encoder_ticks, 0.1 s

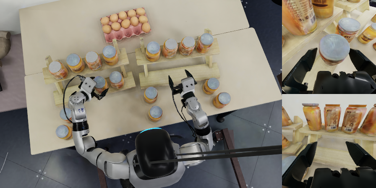R joints -18 -29 -16 -38 43 55 -8, 345 -177 150, 96 18 -20, 18 -98 -1, 74. L joints -47 47 -4 15 -18 37 -57, 375 174 106, 55 -65 -52, -76 -65 2, 81. Camera 12 48 1270, 24 -4 -97, -17 -99 0
1841,1720,1863,1613,2534,2678,1952,74,1514,2583,2000,2217,1845,2471,1402,81

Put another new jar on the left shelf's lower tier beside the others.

1841,1720,1863,1613,2534,2678,1952,74,1513,2589,2001,2212,1846,2477,1399,81
